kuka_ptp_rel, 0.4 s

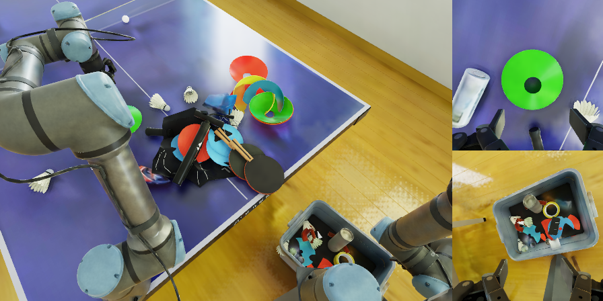R joints -137 -115 -150 -3 109 13, 184 -580 -92, 26 16 -95, -83 -47 -31, 75. L joints -61 -115 -79 -78 90 -35, 636 507 184, -1 -1 -100, 90 -43 -1, 88. Camera -102 -10 922, 55 4 -83, 7 -100 0

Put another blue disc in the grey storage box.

R: PTP_REL {A1 -0.04, A2 12.45, A3 1.03, A4 -13.43, A5 0.07, A6 -0.05}
R: GRIP(87.5)
